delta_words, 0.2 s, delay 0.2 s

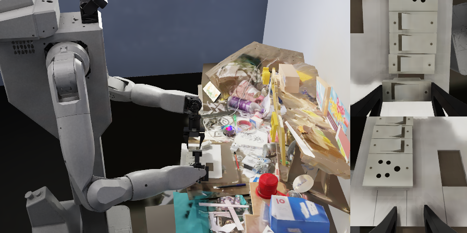R 99 1290 1419, 4 69 73, 100 -1 -5, 31. L 91 1265 1588, -2 94 -34, -100 0 6, 55. Base. Camera 1307, 0 56 83, 100 0 0

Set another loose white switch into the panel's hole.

R down 8 near 4 tipnear 1 cw 1 close 1 L left 7 down 11 near 5 tipaway 0 close 11 B500500500
